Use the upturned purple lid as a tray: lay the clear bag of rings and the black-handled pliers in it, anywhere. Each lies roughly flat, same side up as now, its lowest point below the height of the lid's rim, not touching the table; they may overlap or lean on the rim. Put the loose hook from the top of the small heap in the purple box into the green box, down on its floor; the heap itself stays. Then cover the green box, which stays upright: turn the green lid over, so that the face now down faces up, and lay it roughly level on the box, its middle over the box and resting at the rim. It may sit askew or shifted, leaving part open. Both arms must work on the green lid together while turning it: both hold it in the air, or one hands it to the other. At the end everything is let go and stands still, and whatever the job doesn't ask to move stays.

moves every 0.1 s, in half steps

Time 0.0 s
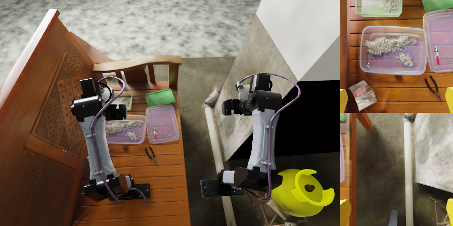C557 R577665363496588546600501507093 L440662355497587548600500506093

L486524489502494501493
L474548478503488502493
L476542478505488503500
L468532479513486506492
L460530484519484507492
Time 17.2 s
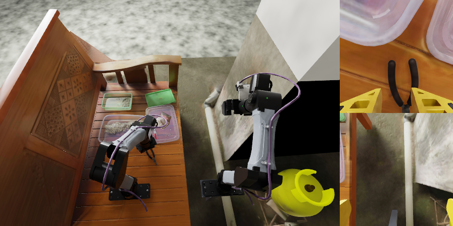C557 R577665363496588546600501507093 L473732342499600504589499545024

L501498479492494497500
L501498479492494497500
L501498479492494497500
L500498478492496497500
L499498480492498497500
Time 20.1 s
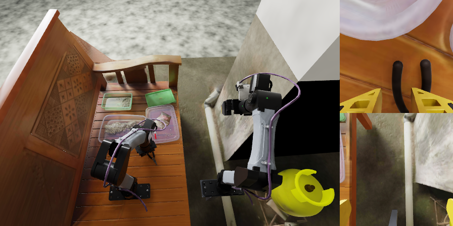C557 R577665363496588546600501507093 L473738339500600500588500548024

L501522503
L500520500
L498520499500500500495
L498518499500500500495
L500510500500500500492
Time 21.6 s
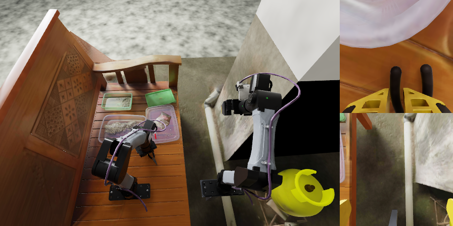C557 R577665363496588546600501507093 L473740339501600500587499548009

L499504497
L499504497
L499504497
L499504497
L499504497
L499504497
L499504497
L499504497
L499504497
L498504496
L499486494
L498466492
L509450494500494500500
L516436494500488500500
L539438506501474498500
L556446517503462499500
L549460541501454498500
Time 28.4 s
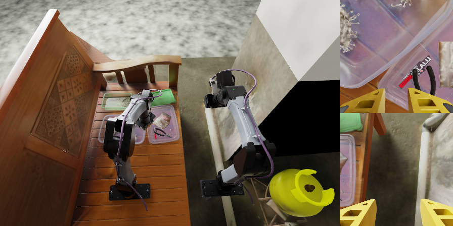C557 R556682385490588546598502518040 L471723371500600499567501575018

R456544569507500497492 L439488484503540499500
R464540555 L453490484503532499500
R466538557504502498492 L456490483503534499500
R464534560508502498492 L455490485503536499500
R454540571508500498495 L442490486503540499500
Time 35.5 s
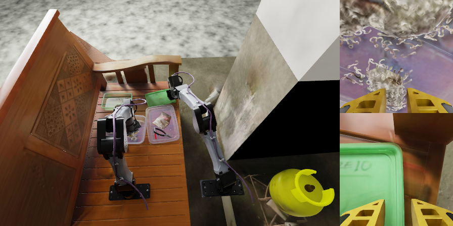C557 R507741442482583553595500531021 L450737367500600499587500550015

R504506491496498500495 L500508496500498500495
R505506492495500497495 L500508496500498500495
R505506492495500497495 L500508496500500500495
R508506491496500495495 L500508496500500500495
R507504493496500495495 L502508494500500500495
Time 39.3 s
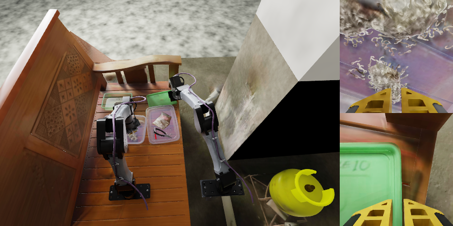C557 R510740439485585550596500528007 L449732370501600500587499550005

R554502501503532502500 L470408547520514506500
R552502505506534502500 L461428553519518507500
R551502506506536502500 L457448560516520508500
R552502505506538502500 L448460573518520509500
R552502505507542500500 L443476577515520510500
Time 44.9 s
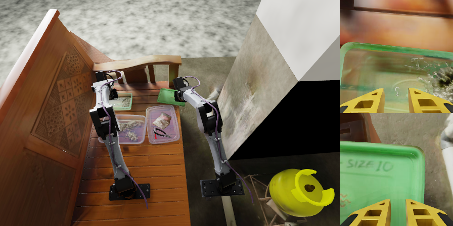C557 R523740436504586552600501492014 L412728427493590542599500516019

R522454495500494522507 L578462490495508497500
R537444498502496527518 L593458500499510497500
R542440501504494534518 L604456508504512498500
R539440502507492538510 L603454507506510499500
R533438504510490540500 L600454507507510500500
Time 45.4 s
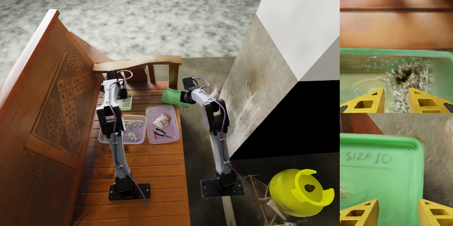C557 R530741432489589544598517491035 L428729429499592540600499507019

R525434509513488539500 L596452514512508500500
R518432509514486540500 L591450518513506501500
R512432510514486540500 L590450520516506501500
R509434508516486541500 L590450520516506501500
R506436506516486541500 L588450519516506501500
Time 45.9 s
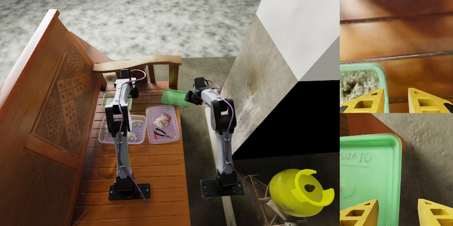C557 R536741431468585541592538491036 L447729432504590543600497498019

R502438504516484541500 L589448521515506503500
R501436506516486541500 L590450522515506503500
R498436506516486541500 L588450526516506501500
R498440503516486541500 L588450530518506502500
R497446501515486543500 L585456534518504502500
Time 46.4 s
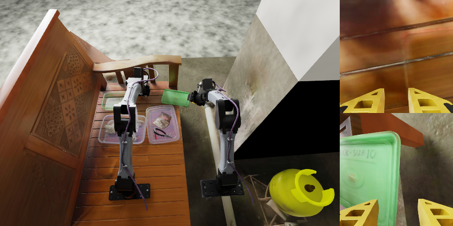C557 R537739431448576539581558495036 L465725436508588547599497489019

R498452499513488542500 L585470531515504503500
R498458496511488543500 L588488530511504502500
R498466496510488544500 L588506526508506503500
R497474493508488543500 L581512521506504502500
R498486489505488544500 L557534515
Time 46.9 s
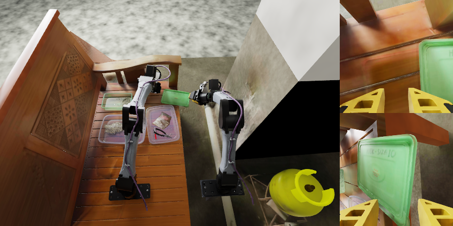C557 R537734431431562538567574500036 L481722441512584553598498481019

R497500486501488543500 L534546517503498502500
R498506484500490540500 L517552518
R500502486501492532500 L510536518503496502500
R501496484502490537500 L505516515503496502500
R501494484501488546500 L504496512506494502500
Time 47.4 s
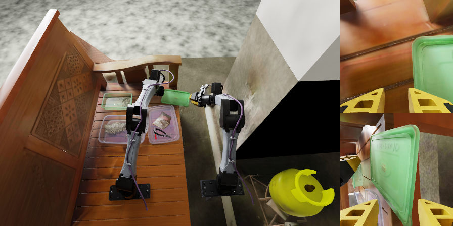C557 R536735429417546533548588500036 L486732442513585551598498479019

R503500481500486555500 L506486509506496502500
R505504477498486558500 L505488508506496502500
R504500476500484559500 L505488508506496502500
R501490477501482560500 L503488507506496502500
R499484480506484549500 L500490504
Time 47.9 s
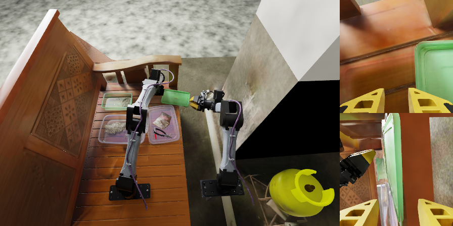C557 R536740427406518528517598494036 L485731444511584553598499481019

R497482482509486534500 L502492501
R498478484511488524500 L502494497
R499476487513490520500 L503496495
R499484487511492516500 L503496495
R499486490512494510500 L503492495
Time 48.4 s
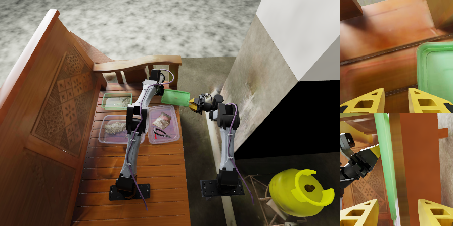C557 R535742426403504524502600493036 L485732444510584553598499482019

R500474493514496504500 L504490498
R502466497516496501500 L501490498
R504470498516496501500 L500486500
R504474498514498500500 L500486500
R501476498514498500500 L500486500
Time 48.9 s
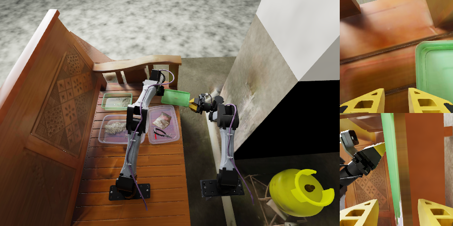C557 R535741426403501523499600495036 L485732444510584553598499481019

R501484498510498499500 L500488500
R503488499507498500500 L500492500
R503490499
R502492501
R503494502 L498504499
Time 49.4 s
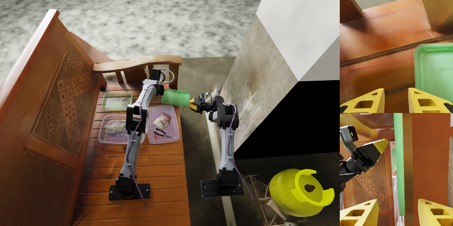C557 R535740425402500522499600498036 L485730444511584554598499481019

R503496502 L499504497
R503496502
R503496502 L501504498
R503496502
R503496502
R503496502
R503496502
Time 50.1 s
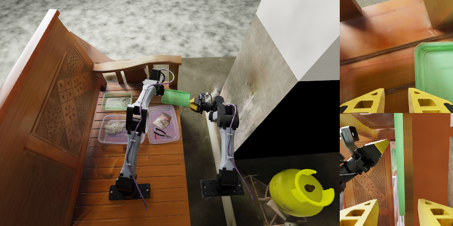C557 R535739425402500522499600498036 L485731443511584553598499481019

R501496503
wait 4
R492500505 L512502500
R488504507 L522502500
R485506509 L527502498
R485510505 L521502501
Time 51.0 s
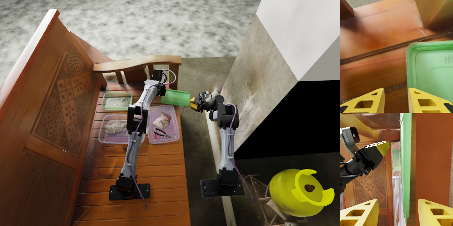C557 R535738426402500522500600500036 L488731443511584553598499480019

R484514502 L515504503500496500500
R483518501 L508506503500494500500
R480520501 L508512503497494501500
R477520502 L512514500497494501500
R473522502493500500500 L514516500
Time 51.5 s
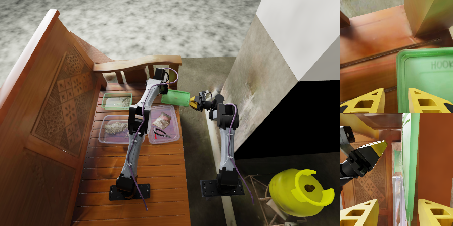C557 R535737427402499522500600502036 L492727444512582556598499480019

R476524501493500500500 L508532495494496501500
R478524500493502500500 L500534496492496502500
R483524501493502500500 L495534497493496503500
R486526500493502500464 L492534497493496503500
R486526500493502500464 L492540497492496502500
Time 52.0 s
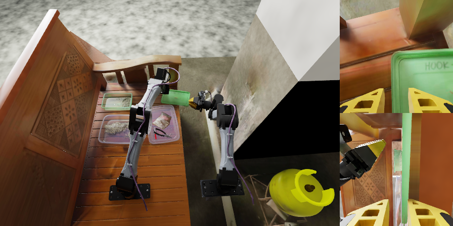C557 R534737427402499521500600502008 L494727443512582556598499481019

R486526500493502500486 L492540497492496502500
R487524499493502500500 L493538496492496502500
R489524498496502500500 L493538496493498503500
R495522497 L494530494493498503500
R499520497 L495516497
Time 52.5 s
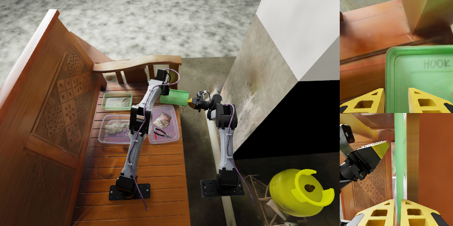C557 R532738427402500522500600501002 L493731443511584554598499482019

R502518497 L497508498
R502512497
R501506498 L501494503
L501494503
L501494503
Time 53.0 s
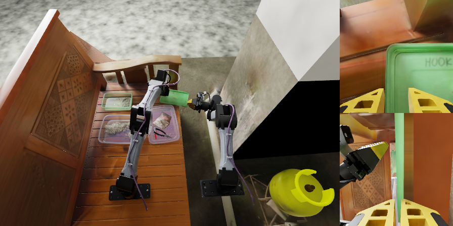C557 R532740427402500522500600500002 L493731443510584553598499482019

hold
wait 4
R504502498497500501527 L487508499500502500500
R504502498497500501527 L473514497500504500500
R504502498497500501517 L479516496
R504500498 L481504500
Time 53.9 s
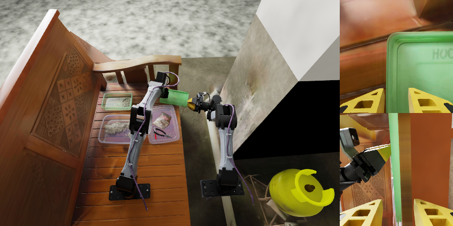C557 R532740427402500522500600499027 L491736441509586550598500483019

R504498498 L491492511509504497500
R504496498 L499498513511506498500
R503496499 L502504511509506497500
R496496500 L502500511509506497500
R490498501 L501500513509506497500
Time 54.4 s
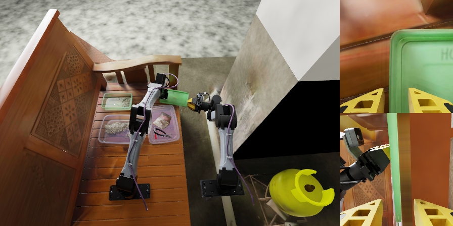C557 R532741427402500522500600498027 L491739442509586551599500483019

R486498503 L502506508507506497500
R482498505 L501502506507506497500
R477496506 L500502504506506499500
R474496507 L499502502504506498500
R480492509
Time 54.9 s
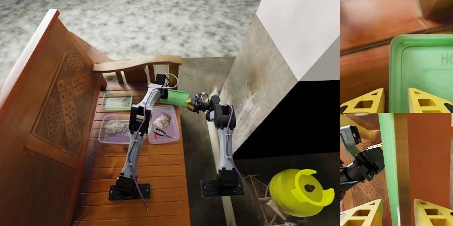C557 R529742427402500522500600497027 L491739443509584553598500483019

R489492510
R493490510 L499502497501506498495
R496490509 L499502494500504500495
R496490509 L497504493498502499492
R496490509 L495504492497502501493
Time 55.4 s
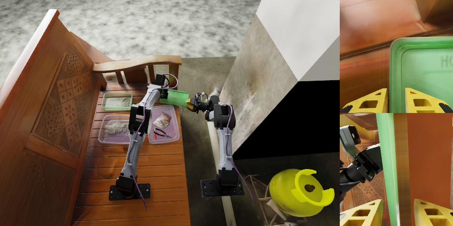C557 R529741427402500522500600497027 L491739443511583555598500481011

R496490507 L497504493496502500495
R495494504 L500504493496502500495
R496498500 L503502492496500500495
R497498501 L503502492496500500495
L503504492496500500495
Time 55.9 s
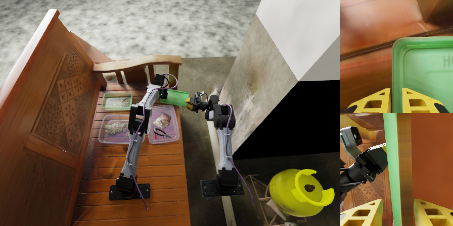C557 R528741428403500522500600498027 L491739444511583555598499481007

L502504494497500501506
L502502494
L502502497
L502502497
L502500497
L502500497
L502502497
L500502496
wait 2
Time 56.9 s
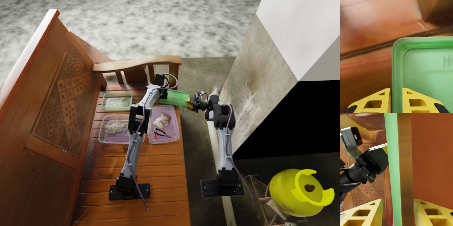C557 R528741428403500522500600498027 L491739443512583555598499481007

hold
hold
hold
R500500500500500500473
R500498500500500500473
R500498500500500500491
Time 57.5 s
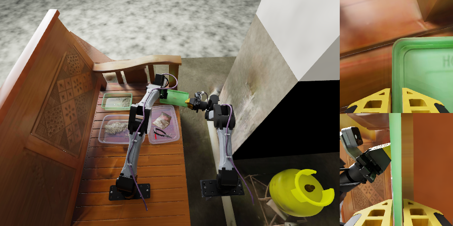C557 R528740428402500522500600499006 L491739443512583555598499481007

R501502498498500499495
R501502498498500499495
R500502500497500501495
hold
hold
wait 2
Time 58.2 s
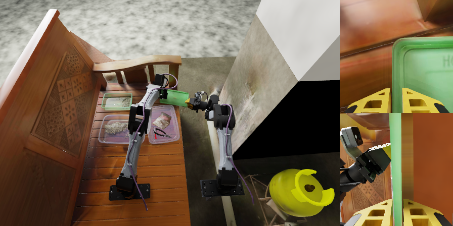C557 R528740428402500522500600500006 L491739443512583555598499481007

R500492500 L499492497497500501490
R500484500 L499484494
R500466500501500498495 L501458506506500499494
R500450500506500499495 L504432517511500498494
R499430502514500497495 L505404525522500495494
R500412504522500495495 L508376536534500491494
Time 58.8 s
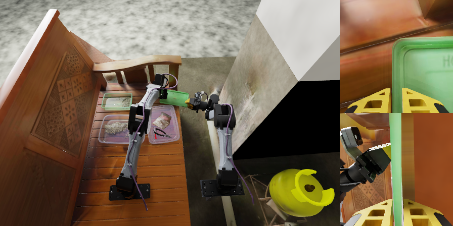C557 R528739427402501521500600498006 L490738442511584553598499481006

R499396509536502492495 L507352540547502490494
R500402512535502494495 L508358543549502491494
R499400513543502492495 L511346550557504489494
R497404512549504491495 L510346547563504488494
R495402508555504488495 L508336543571504486494
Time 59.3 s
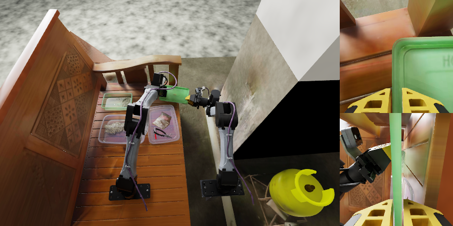C557 R528730427402501521504599512006 L490728442513575565598498482006

R496412507546504492495 L508350543563504488494
R498426511538504493495 L513364546551506490494
R496426509543506492495 L511360543559506490494
R490422505553504491495 L504352534568506487494
R491422503549502491495 L504354531564506486494
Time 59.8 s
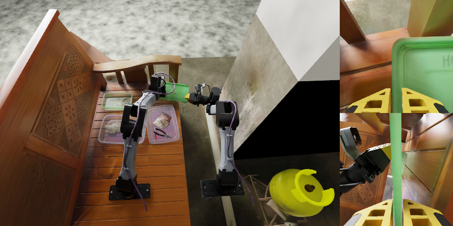C557 R527725428402502521508596526006 L489722441515564575598498482006

R496424507539504494495 L508356539555506488495
R494418506548506493495 L509348534563508488495
R489416502556504491495 L502342523574508486495
R487422501550504492495 L500350522568506487495
R492426505542504494495 L505356529557506489495
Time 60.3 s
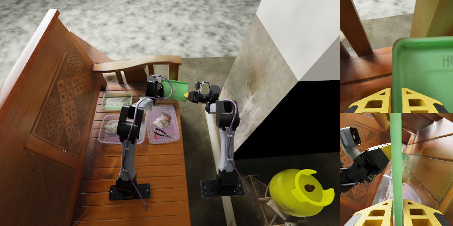C557 R525720427402502521511589544006 L487716440518549585598496482006

R490422505548504493495 L504350524564508489495
R481418500557504489495 L493344510574508486495
R482424498551504490495 L495350508568506487495
R488428500542504494495 L502354516559508490495
R487426501548504493495 L500350512564508489495
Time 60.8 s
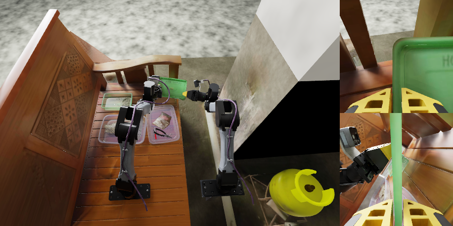C557 R523716427402502522515581557006 L484711439520534592598495481005

R479424496559504490495 L489348498574506488495
R479428496551504490495 L492354497569506490495
R473424494556504491495 L484350492574508488496
R481426497549504494495 L494354498566508490496
R473424494556504491495 L486354489571508489496
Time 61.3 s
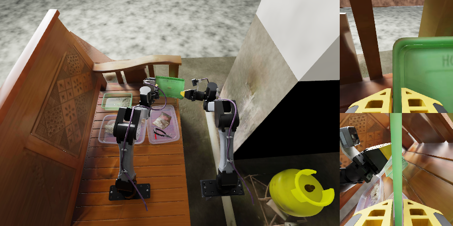C557 R519713426402503522518568571005 L480707437520516597598495480005

R468426491559504490495 L478364483574508488496
R459426486564502489495 L470374476578506486496
R454430482558500492495 L465406480567504488496
R456436479549498494495 L464440486556502491496
R470444480537498495495 L478448490544502495520
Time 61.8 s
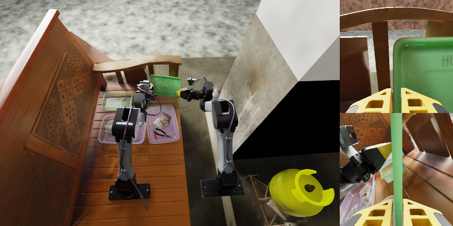C557 R513710425403503523522550584005 L473703434521495598598494479007

R480442483530498498495 L489444495537502495520
R488438485527496498495 L498436496533502497514
R494436487526498500495 L497436498530502498500
R496440488526498500495 L497440498528502497500
R496442488523498501495 L497442498528502497500
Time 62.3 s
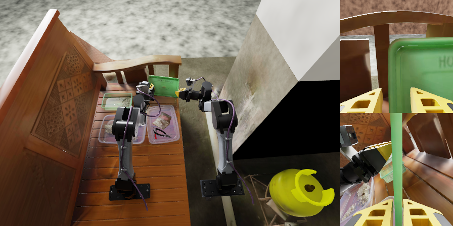C557 R511709424403504524523546586005 L473702433521490597597495478023

R495444490523496501495 L489450476525502497500
R494458491518496502495 L479466455521502497500
R499474490513496501495 L451476459516500498500
R505492492507496500495 L426466474514500497500
R513502491 L411438490518500497500
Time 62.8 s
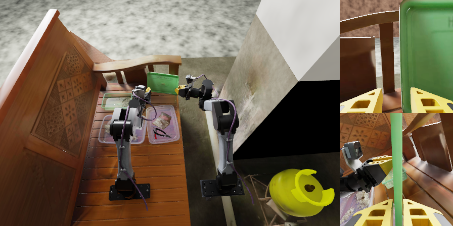C557 R510702423403501524523538590005 L468704428525488596596495474023

R513504494 L431438493518498497500
R519504493508496498495 L415434488513490499500
R528504494519496496495 L395430482507486500500
R533502497529500492495 L406424473502492501500
R532502502559502486495 L427416458493496503509
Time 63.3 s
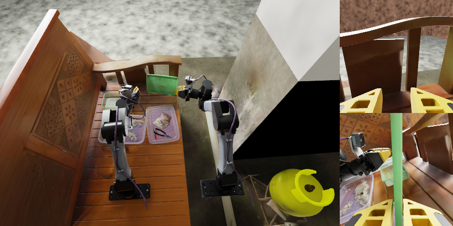C557 R510702422402501521521527594005 L449701426519490598598495480025

R528502504587502480495 L444418447482500505509
R523504505592502479495 L460432448480502506505
R520506506601502477495 L458442447476502508506
R520508506606502476495 L453460444467500510506
R520508506602502475495 L456472443465500511500
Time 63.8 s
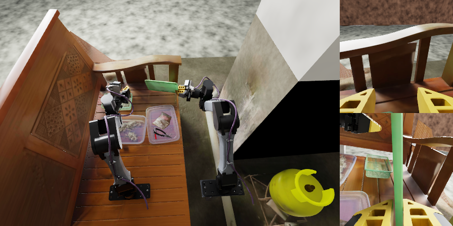C557 R511702421402501521521474594005 L438690418518502598598494482037

R491510506581502481495 L457470441467500510500
R460512507560502484495 L461470442467502510500
R434514510545502486495 L460468443467502510500
R439514510528502490495 L472460458479502510500
R435520520523506491495 L471444460482502512500
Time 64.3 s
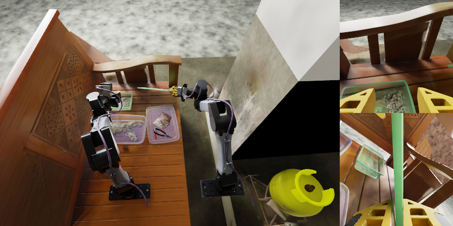C557 R500700419402500518513432572005 L427689407515527595599492487037

R439530528519510489495 L469440456480504513500
R432538532519510489495 L459432450477502514500
R446548532509510489495 L469432456487502513500
R440566530508510488495 L474438452484504514500
R438586534504510486495 L474446448479506510500
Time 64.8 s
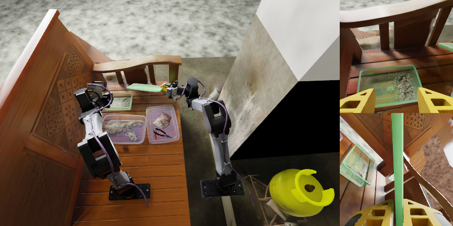C557 R488695419402499518511417555005 L420685401512541590599494489037

R428594534507512485495 L463438443475504513500
R443588530501510487495 L472440451484504511500
R441586529504510486495 L497458465492506509500
R439586532508510484495 L512474477496508507500
R430590535511512483495 L514470485501508506500
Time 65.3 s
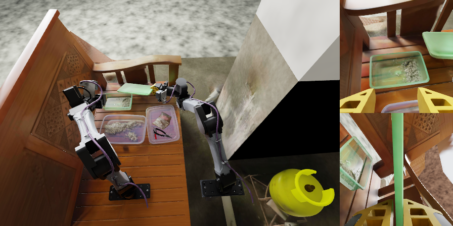C557 R472699420402500518507408539005 L413682394511554584599495491037

R443594530503510485495 L511462490506506506500
R440600526504510483495 L508456495509504508500
R441604529506510483495 L507454497509504508500
R434604532511510483495 L507452497511504509500
R445602526505510484495 L506458499510504507500
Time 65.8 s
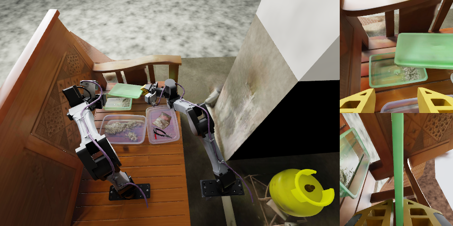C557 R459703421402501519504403525005 L414680393511554584599496489037

R454604523501510484495 L503472499507502504500
R465602525501510484495 L502490501
R470598528500510486495 L499504502
R474598526497510486495 L499506502
R479596522494508487495 L499506502
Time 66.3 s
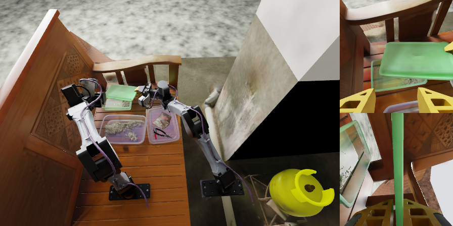C557 R449707422402503520500401512005 L414676393511551585599499488037

R484594518491508487495 L499506502
R486592517490508489495 L499506502
R488590518490508489495 L499506502
R488588518490506489495 L499506502
R488590518490506489495 L499506502
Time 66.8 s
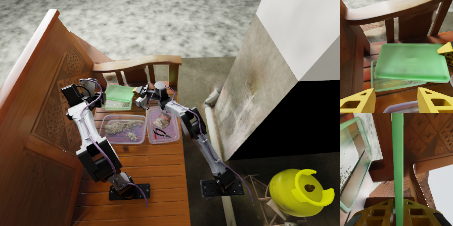C557 R446709422402503521498400507005 L414676393511551585599499488037

R492588516488506490495 L499506502
R497586515485506490495 L499506502
R503584514483506489495 L499506502
R505582515484506492495 L499504502
R505580515484506492495 L499504502
